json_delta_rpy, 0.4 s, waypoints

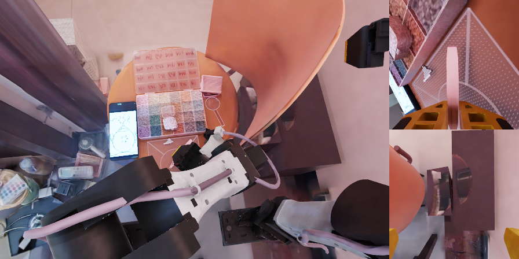R 278 -343 306, 47 1 -88, -1 -100 -1, 94. L 187 7 24, 47 43 -77, -52 -57 -64, 7. Camera 62 16 625, 31 -8 -95, -11 -99 5

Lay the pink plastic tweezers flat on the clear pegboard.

{"right": {"position": {"x": 0.0, "y": 0.0, "z": 0.2}}, "left": {"position": {"x": -1.6, "y": 4.0, "z": -3.3}, "rotation": {"roll": 0.9, "pitch": 0.1, "yaw": 0.4}, "grip": 0.01}}
